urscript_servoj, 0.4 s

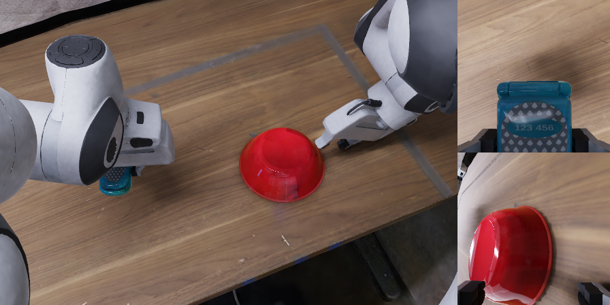R joints -14 32 -14 -125 61 120 -37, 462 -379 47, 12 69 -71, 15 -72 -68, 77. L joints -12 22 -12 -125 9 146 33, 514 17 130, 1 1 -100, -34 -94 -1, 52. Camera 22 29 883, 50 -22 -84, -40 -92 0
servoj([-0.2458, 0.5611, -0.2390, -2.1902, 1.0712, 2.0933, -0.6521]) # right
rq_move(4) # right
servoj([-0.2153, 0.3829, -0.2139, -2.1759, 0.1629, 2.5513, 0.5839]) # left
rq_move(85) # left

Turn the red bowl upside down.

servoj([-0.3389, 0.5684, -0.1990, -2.1759, 1.1168, 1.9934, -0.9508]) # right
rq_move(0) # right
servoj([-0.2677, 0.4803, -0.2786, -2.0420, 0.2105, 2.4940, 0.7416]) # left
rq_move(92) # left
